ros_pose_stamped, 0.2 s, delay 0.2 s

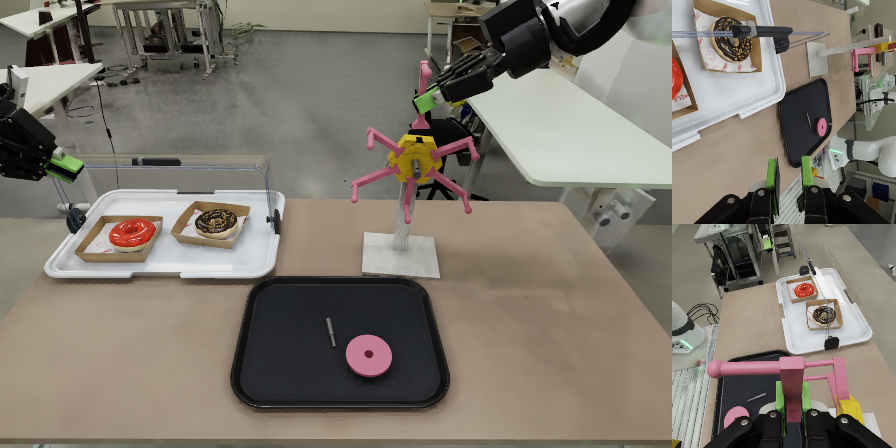R 500 -125 372, 4 82 -57, 98 -13 -12, 16. L 493 430 256, 3 -82 -57, -12 -57 81, 23. Camera -56 14 581, 79 -2 -62, -1 -100 2
right_pose: {position: {x: 0.5004, y: -0.1249, z: 0.3722}, orientation: {x: -0.684, y: -0.563, z: -0.313, w: 0.343}}
right_gripper: {position: 0.0160}
left_pose: {position: {x: 0.4933, y: 0.4300, z: 0.2556}, orientation: {x: 0.886, y: -0.048, z: 0.042, w: 0.459}}
left_gripper: {position: 0.0234}

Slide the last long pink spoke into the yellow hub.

right_pose: {position: {x: 0.5307, y: -0.1284, z: 0.3094}, orientation: {x: -0.699, y: -0.571, z: -0.280, w: 0.326}}
right_gripper: {position: 0.0000}
left_pose: {position: {x: 0.4921, y: 0.4309, z: 0.2541}, orientation: {x: 0.886, y: -0.048, z: 0.040, w: 0.459}}
left_gripper: {position: 0.0237}
